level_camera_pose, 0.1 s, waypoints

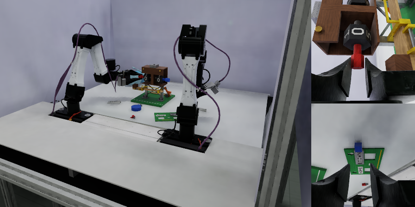R 161 441 1165, 0 100 1, 5 1 -100, 36. L -90 379 1441, 98 1 -19, -2 100 -6, 22. Camera 513, 0 36 93, 100 0 0
R540610541500600501505501400036 L478595610598501481498600494022

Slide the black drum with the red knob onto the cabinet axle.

R540610541500600500505500400036 L480595609598501480498600495007
